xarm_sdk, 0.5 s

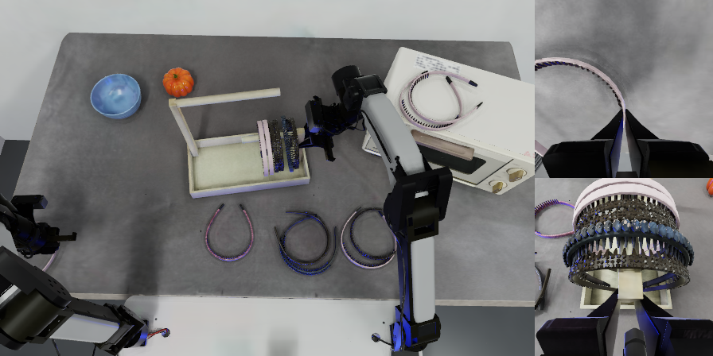R 438 -72 95, -10 64 -76, 99 14 -1, 15. L 185 510 38, 0 1 -100, 4 -100 -1, 2. Camera 4 0 929, 38 1 -93, 1 -100 -1
right.set_servo_cartesian([437.7, -72.2, 95.0, -179.2, -40.5, 97.6])
right.set_gripper_position(141)
left.set_servo_cartesian([184.8, 510.0, 38.0, -179.7, -0.2, 2.2])
left.set_gripper_position(19)

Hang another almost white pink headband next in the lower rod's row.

right.set_servo_cartesian([437.8, -72.1, 95.2, -179.2, -40.7, 97.6])
right.set_gripper_position(0)
left.set_servo_cartesian([182.4, 507.4, 77.6, -180.4, 0.6, 2.5])
left.set_gripper_position(0)
